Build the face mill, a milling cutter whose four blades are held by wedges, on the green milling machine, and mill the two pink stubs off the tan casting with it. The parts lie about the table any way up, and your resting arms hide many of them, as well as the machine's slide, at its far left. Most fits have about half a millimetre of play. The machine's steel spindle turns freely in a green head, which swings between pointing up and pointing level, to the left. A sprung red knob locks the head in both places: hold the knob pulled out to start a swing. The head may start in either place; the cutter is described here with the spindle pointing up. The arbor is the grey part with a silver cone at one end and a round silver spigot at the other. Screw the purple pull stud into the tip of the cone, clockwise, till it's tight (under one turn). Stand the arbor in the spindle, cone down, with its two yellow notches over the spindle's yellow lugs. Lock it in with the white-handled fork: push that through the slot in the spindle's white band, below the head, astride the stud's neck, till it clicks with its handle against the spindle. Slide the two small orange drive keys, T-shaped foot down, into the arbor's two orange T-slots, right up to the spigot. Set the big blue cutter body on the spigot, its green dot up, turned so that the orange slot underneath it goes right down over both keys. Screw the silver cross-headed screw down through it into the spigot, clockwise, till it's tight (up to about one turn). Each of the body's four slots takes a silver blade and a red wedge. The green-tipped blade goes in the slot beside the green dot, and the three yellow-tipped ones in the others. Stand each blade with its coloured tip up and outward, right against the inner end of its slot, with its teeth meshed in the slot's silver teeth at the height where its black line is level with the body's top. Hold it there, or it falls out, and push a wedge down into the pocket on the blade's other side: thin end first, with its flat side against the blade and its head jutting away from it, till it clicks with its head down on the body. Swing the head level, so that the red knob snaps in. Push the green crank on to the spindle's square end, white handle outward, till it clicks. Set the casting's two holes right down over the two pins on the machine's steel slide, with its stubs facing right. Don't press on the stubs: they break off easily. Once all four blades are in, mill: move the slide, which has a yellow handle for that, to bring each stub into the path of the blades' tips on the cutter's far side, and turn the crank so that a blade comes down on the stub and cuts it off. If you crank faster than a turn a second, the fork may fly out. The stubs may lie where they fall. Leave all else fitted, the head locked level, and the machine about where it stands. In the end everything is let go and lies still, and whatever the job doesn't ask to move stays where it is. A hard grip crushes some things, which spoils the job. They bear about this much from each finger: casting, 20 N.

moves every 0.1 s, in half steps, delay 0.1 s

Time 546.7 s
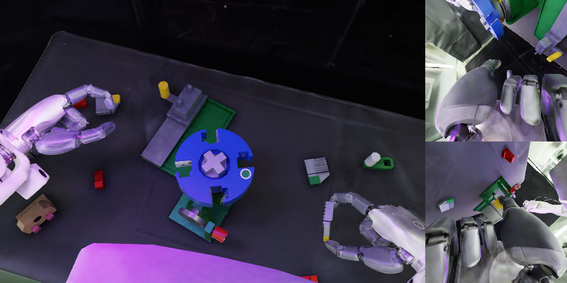C566 R557659279432572512477494403055e614590184 L456635321592538508485516598029e377567249

R510474506505506511490 L504490499511502502500
R512474506504506509490 L504490501513502501500
R512474506506506509490 L506490499513502501500
R510474508506506509490 L504490499513502501500
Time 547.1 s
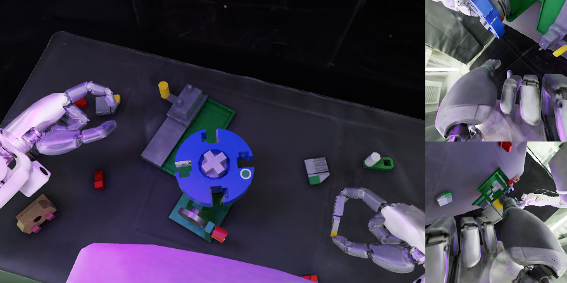C566 R560654280427566517473495404055e614590181 L457633321592538510487507599029e376568248

R507484505503504505490 L502492500508502500500
R510468510504510518490 L513482503518500500500e492524492
R517446519505516530490 L522468505534500498500e490536492
R514460515503512522490 L520478506523498495500
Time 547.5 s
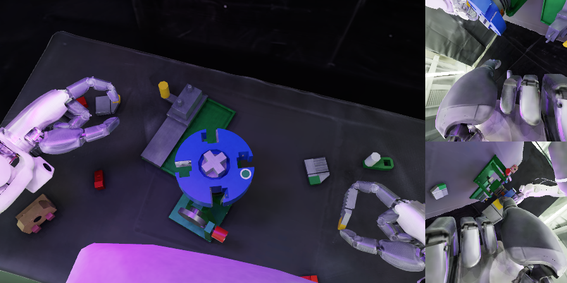C566 R562647282421557524467495406055e613590179 L459629321592537514488493599029e376571247

R506480509501508514490 L520488508508496492500
R504484507501506512490 L522490507504496491500
R503484505501504512490 L524492507504496491500e508514519
R503484505501506512490 L524492507506496490500e508518517
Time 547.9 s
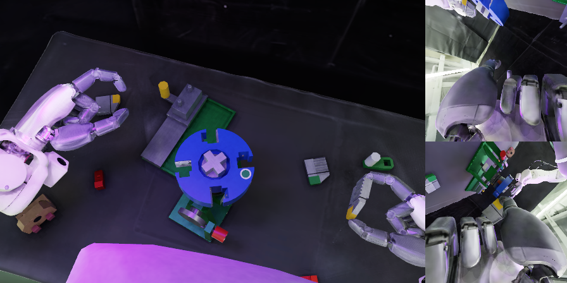C566 R563642284417547530463492408055e613589178 L464625323594529520484485598029e377573251

R503486505498506511490 L518494508505496493500
R501488506500504508490 L519494504503498495500
R501490506500502508490 L521494501503500495500
R501492504499502506490 L520494500e501516504
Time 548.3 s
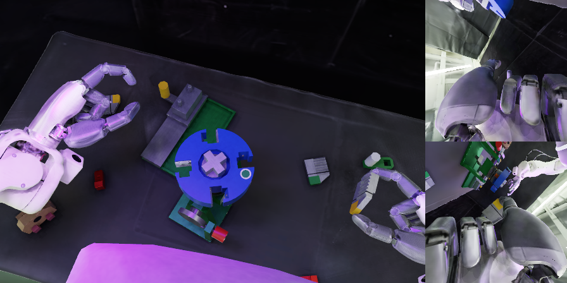C566 R564639285415541532460488409055e613589177 L468623325594523523481483597029e379575255

R500494502499502504490 L516496500502502498500e498520498
R501494504501502506490 L512500499
R501494504501502506490 L514498499
R500496502 L513496501502500498500
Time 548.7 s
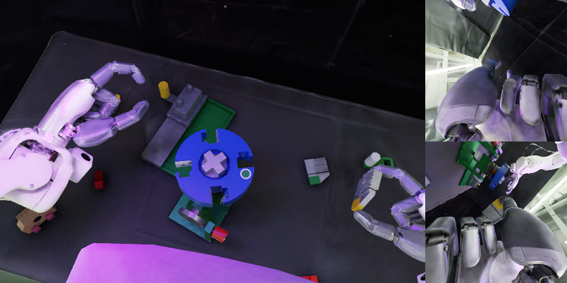C566 R564638286413537534459487410055e613589178 L472622325595522522482482597029e380577256

R500496502498502502490 L511496502e498516500
R500496502499502504490 L510496500e495518495
R500496502 L506502499500500498500
R500496502500502502490 L508500500
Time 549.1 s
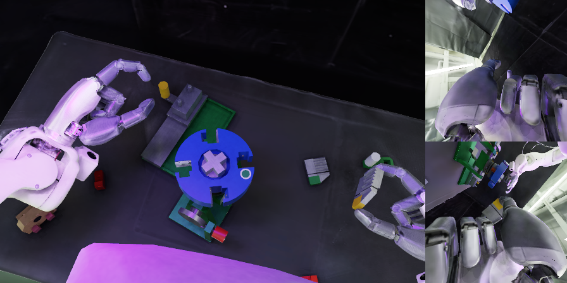C566 R564637286413535534459486410055e613589178 L474621325595520522481481596029e380579257

R500496502499502504490 L508498500
L506498501
R500498500 L506498501502500498500e497514497
R500496502500500502490 L506498501e497518495
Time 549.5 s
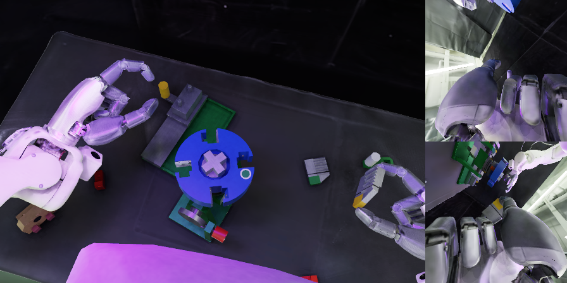C566 R564637286413533535458484411055e613589178 L476620325596519522482481596029e381579258

R500496502 L504502499
R500496502500502502490 L506498501
L506498501
R502498502499502504490 L506498501502500498500
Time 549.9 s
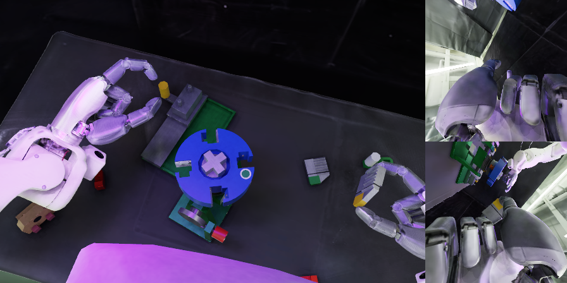C566 R564636287412532536458484411055e613589178 L477620325596518522481481596029e380582258

R502498502 L506498501
R500498500 L506498499e497514497
L504498501e497516495
L500506500
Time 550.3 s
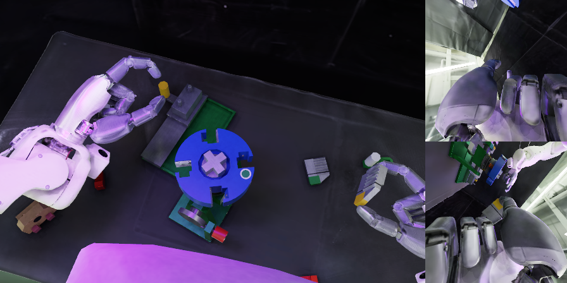C566 R564636287412531536457483411055e613589178 L478619325596517522481480596029e381583258

hold
hold
hold
R500494502499502506490 L512496499502502498500
R501490504500504508490 L522492497
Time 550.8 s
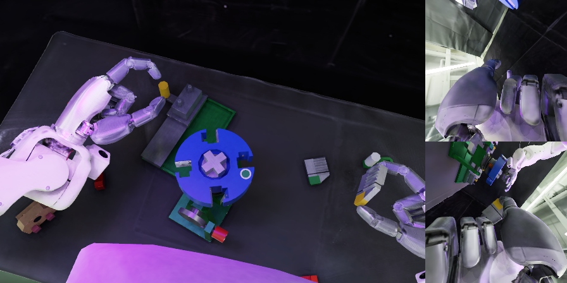C566 R564635287412531536457483411055e613589178 L478620325596517522481480596029e381583258

R499492504500502508490 L526490496502504500500
R501492506500502508490 L528490496504504499500
R501490504500504508490 L528490496
R499490504500504508490 L526492496503504497500e508516508
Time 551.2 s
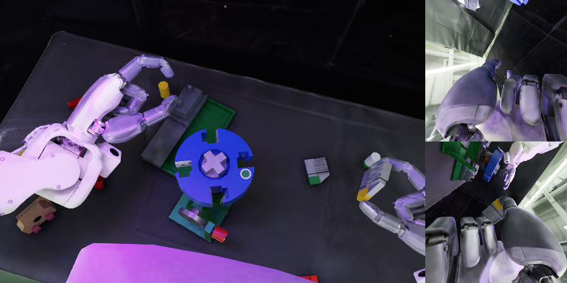C566 R564633288411524539456479412055e613589178 L484618325597515520483478596029e383584261

R501492504500504508490 L526490496503504497500e506520507
R501490504500502510490 L526496496502502500500
R499494504499502506490 L516496498
R498496502499502504490 L516496497502502500500
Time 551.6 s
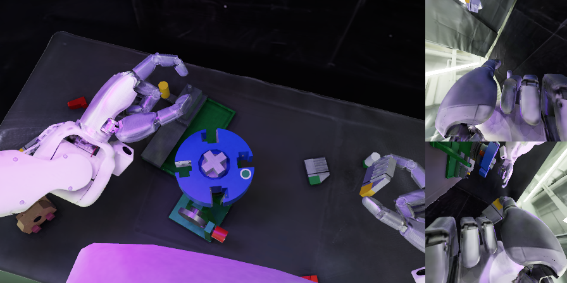C566 R565631289411519541456476414055e613589178 L489616324597514519485476596029e385586263

R499494504500502508490 L523492495502504502500
R499492504498502509490 L527490494504504501500
R499494504498502509490 L525490492504504501500e508514506
R499492504500502508490 L525492492504504501500e505516505
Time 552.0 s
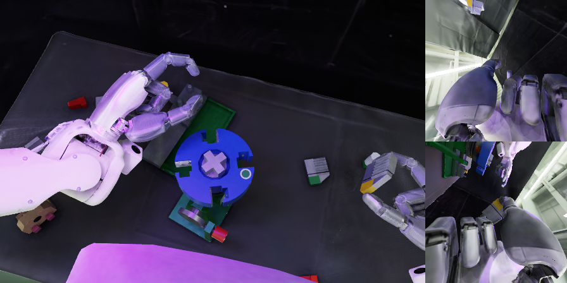C566 R565630290410514542456473415055e613589179 L494614323598514517487473596029e387586266

R499494504500502508490 L523496495502504502500
R499494504498502511490 L525492494502504502500
R499494504498502509490 L527490494504504501500
R498496500 L518494496
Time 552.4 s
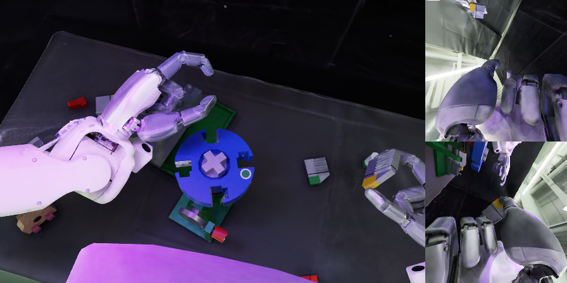C566 R565628291410508544456469416055e613590180 L500612322598514514491471595029e389588267

R496496501499500506490 L515494495504504501500e502512502
R497494505498502511490 L521492493507504505500e504514501
R497496505498502511490 L525496492505504505500
R497496503498500509490 L525492490505504505500
